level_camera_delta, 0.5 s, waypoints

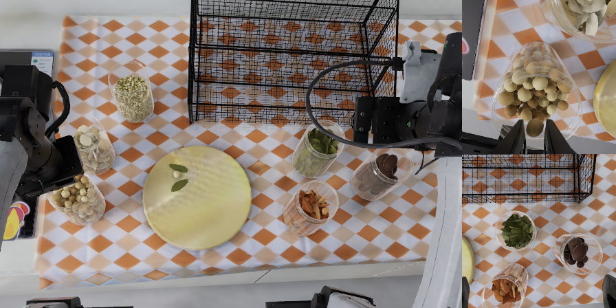R 278 574 288, 0 89 46, 100 0 0, 97. L -234 716 230, 0 100 3, 93 -2 37, 16. Camera 878, 7 93 37, 100 -7 0

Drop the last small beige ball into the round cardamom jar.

R500500500500500500501 L519492507500500500512
